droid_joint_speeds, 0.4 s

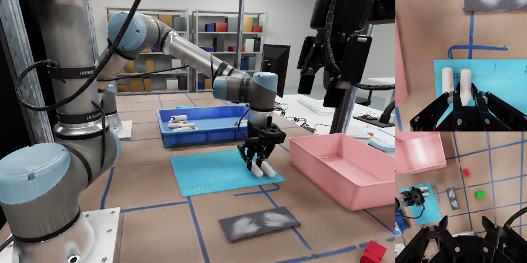R joints 65 -89 86 -83 -91 -13, 496 -461 350, -7 1 -100, -21 -98 0, 87. L joints -123 -137 -69 -65 92 55, 565 -146 29, 0 3 -100, -100 -3 0, 30. Camera 213 -791 448, 20 90 -37, 98 -22 1

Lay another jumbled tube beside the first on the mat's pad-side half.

[0.00, 0.00, 0.00, 0.00, 0.00, 0.00, 0.00, 0.00, 0.00, 0.00, 0.00, 0.00, 0.00, 0.49]
